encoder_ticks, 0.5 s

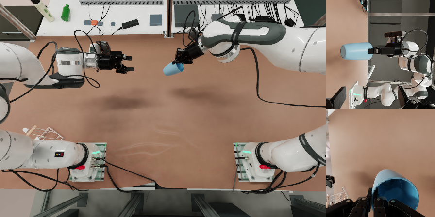R joints 15 14 25 -114 55 144 -3, 492 -25 274, 0 71 -70, -3 -70 -71, 7. L joints -1 4 -7 -137 -90 97 48, 450 198 322, -3 -100 -9, 2 -9 100, 88. Camera -10 32 937, 32 1 -95, -1 -100 -2
2221,2210,2327,751,2674,3686,2012,7,2041,2089,1971,487,1023,3156,2597,88

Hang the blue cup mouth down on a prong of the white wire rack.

2150,2181,2413,698,3161,3594,1613,0,2036,2124,1961,485,968,3126,2649,88
